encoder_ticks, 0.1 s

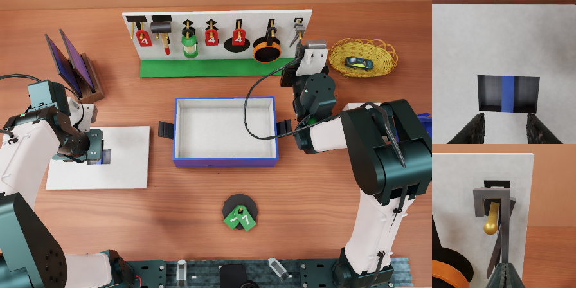R joints 12 124 49 71 11 1, 523 -175 123, 100 1 -7, 1 -100 0, 4. L joints 15 92 55 -45 0 15, 286 332 69, 14 4 -99, 2 -100 -4, 33. Camera 56 26 795, 32 1 -95, -1 -100 -1
2181,3458,2605,2852,2170,2055,4,2222,3098,2676,1541,2044,2223,33

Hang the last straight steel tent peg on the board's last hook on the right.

2184,3473,2603,2864,2173,2055,0,2222,3098,2676,1541,2044,2223,32
